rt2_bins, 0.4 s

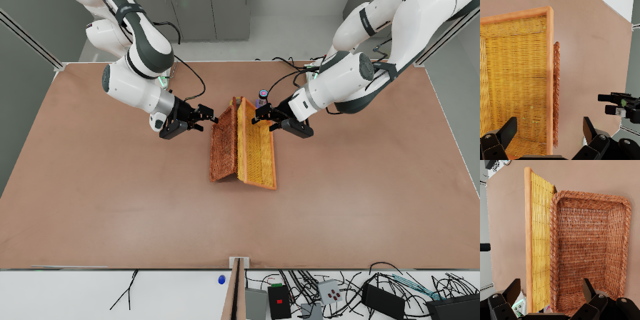R 450 -99 292, -1 65 -76, 1 -76 -65, 89. L 474 96 326, 1 -65 -76, 2 -76 65, 89. Camera 822 25 938, -33 -1 -94, 0 100 -1

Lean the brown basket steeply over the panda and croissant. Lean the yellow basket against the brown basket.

0 128 128 128 128 128 128 0 128 128 128 128 128 128 0
